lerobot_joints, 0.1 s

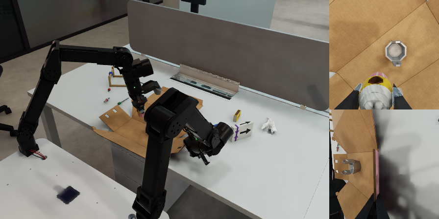R joints -10 100 48 -15 -53 12, 348 -219 56, 35 75 -56, 0 -60 -80, 3. L joints -39 122 110 -66 0 -1, 362 12 123, 17 -15 -97, -62 -79 2, 36. Camera -411 -663 833, 67 48 -57, 58 -81 0
{"right_j1.pos": -10.1, "right_j2.pos": 100.5, "right_j3.pos": 48.3, "right_j4.pos": -14.9, "right_j5.pos": -53.1, "right_j6.pos": 11.8, "right_grip.pos": 3, "left_j1.pos": -39.0, "left_j2.pos": 121.6, "left_j3.pos": 110.3, "left_j4.pos": -65.7, "left_j5.pos": 0.0, "left_j6.pos": -1.0, "left_grip.pos": 41}

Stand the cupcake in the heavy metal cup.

{"right_j1.pos": -10.1, "right_j2.pos": 100.5, "right_j3.pos": 48.3, "right_j4.pos": -14.8, "right_j5.pos": -52.9, "right_j6.pos": 11.9, "right_grip.pos": 0, "left_j1.pos": -40.6, "left_j2.pos": 124.3, "left_j3.pos": 113.6, "left_j4.pos": -66.1, "left_j5.pos": -1.1, "left_j6.pos": -3.9, "left_grip.pos": 34}
